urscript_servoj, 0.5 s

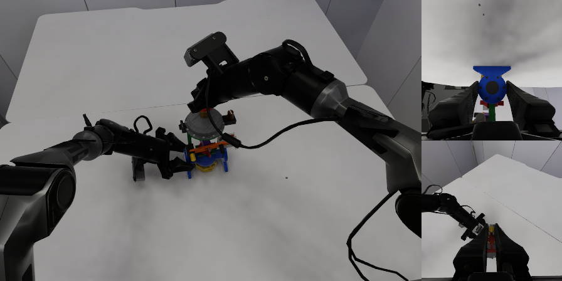R joints 32 115 -107 9 41 -14, 461 20 261, 54 49 -68, 67 -74 -1, 9. L joints -12 134 -91 -65 54 -64, 447 62 43, 9 -77 -63, 99 12 0, 52. Camera 14 44 688, 60 -6 -80, -10 -99 0
servoj([0.5578, 2.0103, -1.8753, 0.1632, 0.7202, -0.2485]) # right
rq_move(231) # right
servoj([-0.2140, 2.3341, -1.5843, -1.1370, 0.9493, -1.1146]) # left
rq_move(122) # left

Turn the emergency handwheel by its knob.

servoj([0.5933, 1.9715, -1.8189, 0.1228, 0.6982, -0.2056]) # right
rq_move(255) # right
rq_move(227) # left
